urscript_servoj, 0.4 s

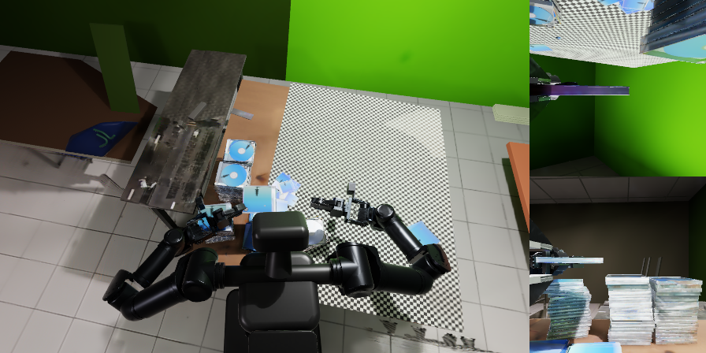R joints 8 -63 11 -103 -130 55 23, 336 -177 234, 26 96 0, 0 0 -100, 24. L joints 31 58 2 -125 132 34 -11, 315 126 242, 46 -89 -1, 1 -1 100, 10. Camera -170 34 1365, 49 0 -87, -2 -100 -1
servoj([0.1332, -1.1064, 0.1955, -1.7984, -2.2646, 0.9673, 0.3974]) # right
rq_move(198) # right
servoj([0.5384, 1.0128, 0.0284, -2.1828, 2.3031, 0.5882, -0.1866]) # left
rq_move(230) # left

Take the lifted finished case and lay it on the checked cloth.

rq_move(197) # right
servoj([0.3011, 0.8619, -0.2168, -2.1981, 2.2501, 0.5280, -0.0187]) # left
rq_move(255) # left
